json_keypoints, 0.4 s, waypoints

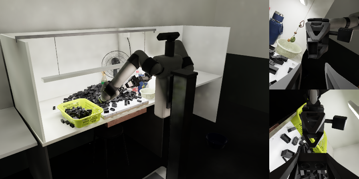R 445 -22 194, 2 97 -24, 50 20 84, 41. L 445 46 177, 6 -98 18, -86 4 50, 36. Camera -848 990 753, 72 -60 -34, -64 -77 0
{"right": {"points": [442.4, -138.9, 222.6, 429.6, -28.6, 167.8, 460.1, -16.3, 219.6]}, "left": {"points": [438.3, 163.6, 155.1, 421.0, 47.0, 191.2, 469.4, 44.6, 163.1]}}

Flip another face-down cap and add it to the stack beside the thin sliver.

{"right": {"points": [444.0, -129.5, 223.6, 433.4, -18.0, 172.2, 461.3, -7.5, 219.8]}, "left": {"points": [438.2, 163.8, 155.1, 420.9, 47.2, 191.2, 469.3, 44.8, 163.1]}}
